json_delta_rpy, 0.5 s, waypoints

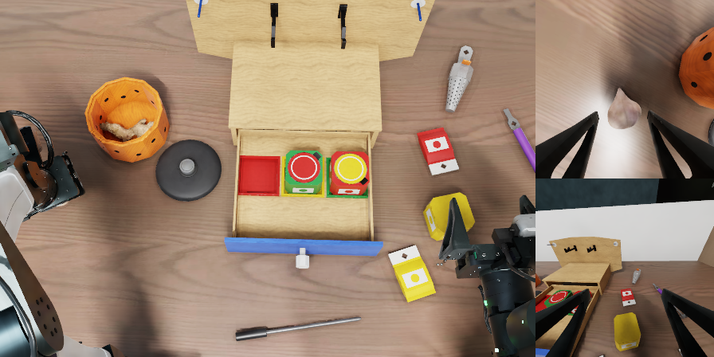R 242 -245 193, 100 5 -7, 5 -100 -3, 91. L 316 404 49, 32 16 -93, 45 -89 0, 65. Camera 11 34 915, 35 2 -94, 1 -100 -2

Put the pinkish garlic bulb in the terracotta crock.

{"right": {"position": {"x": 0.0, "y": 0.0, "z": 0.3}, "rotation": {"roll": 0.1, "pitch": 0.0, "yaw": 0.0}}, "left": {"position": {"x": -1.8, "y": -4.2, "z": -28.1}, "rotation": {"roll": 0.5, "pitch": -1.9, "yaw": -1.0}, "grip": 0.73}}
